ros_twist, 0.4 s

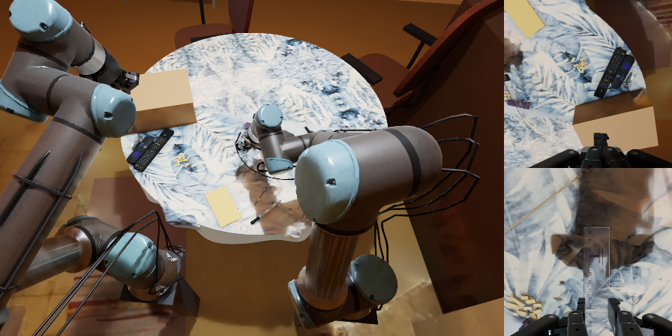R 475 39 79, 33 18 -93, -49 87 0, 28. L 376 366 425, 47 0 -88, -2 100 -1, 0. Camera -177 4 952, 54 2 -84, 8 -100 3

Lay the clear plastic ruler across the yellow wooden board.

right_twist: {linear: {x: -0.054, y: 0.029, z: -0.024}, angular: {x: -0.23, y: 0.05, z: 0.57}}
right_gripper: {position: 0.000}
left_twist: {linear: {x: 0.000, y: 0.000, z: 0.000}, angular: {x: 0.00, y: 0.00, z: 0.00}}
left_gripper: {position: 0.000}
